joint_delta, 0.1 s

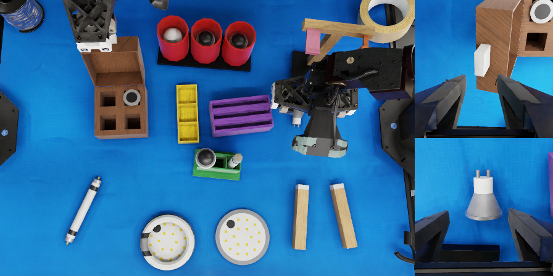R joints -9 0 45 2 47 -95, 43 -204 32, -2 -2 -100, 10 99 -2, 52. L joints 26 -2 14 0 79 23, 147 167 184, -1 2 -100, -100 -5 1, 26. Camera -145 21 757, 17 -4 -98, -1 -100 4

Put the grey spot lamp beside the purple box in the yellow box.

R501519505499482497499 L501494500500502500499
